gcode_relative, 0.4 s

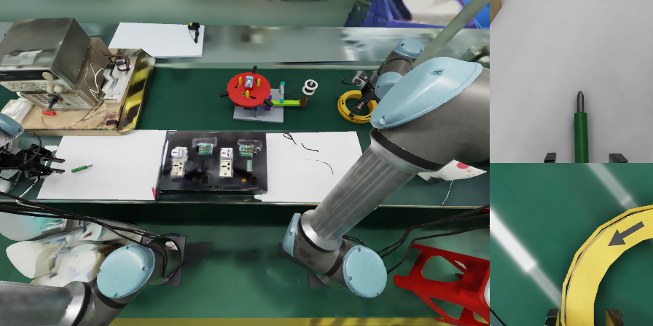R 627 -507 48, 0 0 -100, 76 -65 0, 40. L 339 745 63, 13 -36 -92, -94 -35 0, 44. Camera 76 1 753, 38 0 -93, 1 -100 0

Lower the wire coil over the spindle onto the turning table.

T1 G91 G1 X0.2 Y0.3 Z-4.8 A0.0 B0.0 C0.0 S39.3
T2 G91 G1 X0.0 Y0.0 Z0.0 A0.0 B0.0 C0.0 S44.4
